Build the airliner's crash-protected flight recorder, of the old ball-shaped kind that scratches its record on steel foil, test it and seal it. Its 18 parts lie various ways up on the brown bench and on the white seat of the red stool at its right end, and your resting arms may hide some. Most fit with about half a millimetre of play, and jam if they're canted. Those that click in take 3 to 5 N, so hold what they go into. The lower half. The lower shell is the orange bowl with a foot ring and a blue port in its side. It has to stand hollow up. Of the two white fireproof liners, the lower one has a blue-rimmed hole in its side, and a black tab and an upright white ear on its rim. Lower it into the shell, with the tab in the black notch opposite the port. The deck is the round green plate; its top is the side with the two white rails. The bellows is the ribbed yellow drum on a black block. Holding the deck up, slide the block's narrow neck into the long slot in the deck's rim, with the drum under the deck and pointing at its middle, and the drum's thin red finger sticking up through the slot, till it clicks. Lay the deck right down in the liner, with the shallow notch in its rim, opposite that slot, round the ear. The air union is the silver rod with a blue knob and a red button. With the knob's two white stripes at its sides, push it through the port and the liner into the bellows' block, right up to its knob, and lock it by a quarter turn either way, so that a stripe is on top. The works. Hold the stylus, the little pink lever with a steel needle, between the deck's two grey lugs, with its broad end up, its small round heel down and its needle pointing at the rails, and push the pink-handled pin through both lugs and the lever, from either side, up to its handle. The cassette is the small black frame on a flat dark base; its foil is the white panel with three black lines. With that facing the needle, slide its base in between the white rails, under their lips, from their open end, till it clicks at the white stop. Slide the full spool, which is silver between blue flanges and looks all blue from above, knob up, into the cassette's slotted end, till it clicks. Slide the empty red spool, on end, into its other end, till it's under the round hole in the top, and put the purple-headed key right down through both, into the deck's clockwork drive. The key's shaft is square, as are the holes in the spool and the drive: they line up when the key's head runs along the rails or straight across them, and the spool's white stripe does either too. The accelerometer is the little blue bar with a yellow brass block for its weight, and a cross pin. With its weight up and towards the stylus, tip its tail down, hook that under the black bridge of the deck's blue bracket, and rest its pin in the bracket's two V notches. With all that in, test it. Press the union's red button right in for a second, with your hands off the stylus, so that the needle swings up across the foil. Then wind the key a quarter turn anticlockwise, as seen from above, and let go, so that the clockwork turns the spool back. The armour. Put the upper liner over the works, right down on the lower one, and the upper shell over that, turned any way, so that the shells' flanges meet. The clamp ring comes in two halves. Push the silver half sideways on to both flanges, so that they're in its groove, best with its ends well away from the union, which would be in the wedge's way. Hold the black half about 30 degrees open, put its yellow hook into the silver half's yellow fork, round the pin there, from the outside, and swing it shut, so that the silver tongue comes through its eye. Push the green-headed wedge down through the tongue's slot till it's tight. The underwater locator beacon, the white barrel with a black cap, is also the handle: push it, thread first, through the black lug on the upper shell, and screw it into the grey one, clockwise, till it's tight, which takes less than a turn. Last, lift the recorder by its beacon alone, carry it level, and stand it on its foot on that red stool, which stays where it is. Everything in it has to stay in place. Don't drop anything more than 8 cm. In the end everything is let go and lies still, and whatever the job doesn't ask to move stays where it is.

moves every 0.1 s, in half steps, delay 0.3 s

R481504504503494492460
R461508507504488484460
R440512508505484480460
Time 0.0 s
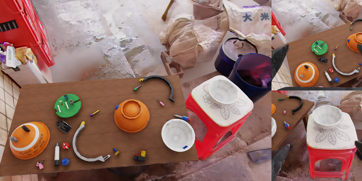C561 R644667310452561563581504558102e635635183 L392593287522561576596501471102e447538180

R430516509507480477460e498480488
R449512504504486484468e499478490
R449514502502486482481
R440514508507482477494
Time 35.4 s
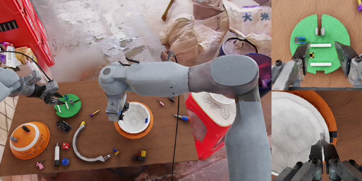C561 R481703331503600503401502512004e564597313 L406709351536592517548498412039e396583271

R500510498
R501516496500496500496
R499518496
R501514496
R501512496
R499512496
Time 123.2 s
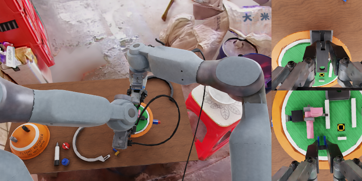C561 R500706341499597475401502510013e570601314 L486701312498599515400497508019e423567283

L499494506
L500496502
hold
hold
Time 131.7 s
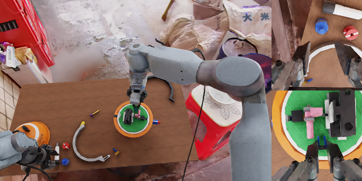C561 R500706341499597475401502510013e570601314 L417708285517598510458498591039e399553237

hold
hold
hold
L502520502500502500485
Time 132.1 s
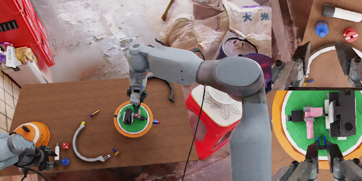C561 R500706341499597475401502510013e570601314 L416708284517598510458498591039e398554236

L503538504500502500485
L504538502498500500489
L504532502
L502526502
L502522500
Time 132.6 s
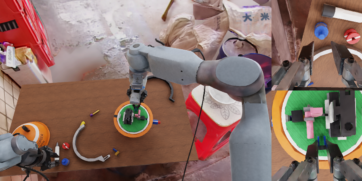C561 R500706341499597475401502510013e570601314 L417713285517598509459498591025e396557239

L502518502
L502512502
L500510500
L500512500e500506514
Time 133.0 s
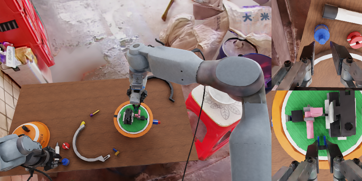C561 R500706341499597475401502510013e570601314 L417718286517598509459498591024e393561242

L502514500e500508516
L502514500
L502512500
L500506500
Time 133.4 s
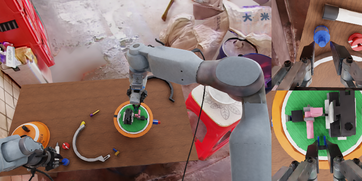C561 R500706341499597475401502510013e570601314 L418720286517598509459498591024e392563244

hold
L500500502500500500475
L500500500500500500475
L500502500500500500486
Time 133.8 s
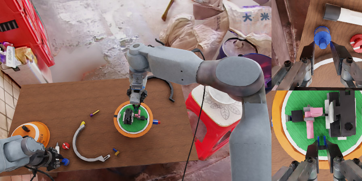C561 R500706341499597475401502510013e570601314 L418721286517598509459498591024e392564245

L500502500500500500489
L500500498500500500488
L500500498500500500488
hold
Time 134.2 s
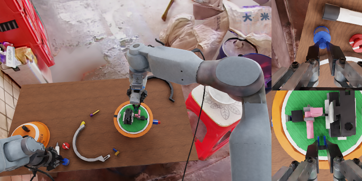C561 R500706341499597475401502510013e570601314 L418721286517598509459498591012e393563244

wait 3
L504478502500498500490
L510454503500496500490
L532450516502486500490
L551460525500478502490
L555470525500484500490e519482509
L557474528502484500490e518488514
L561480526500478502490
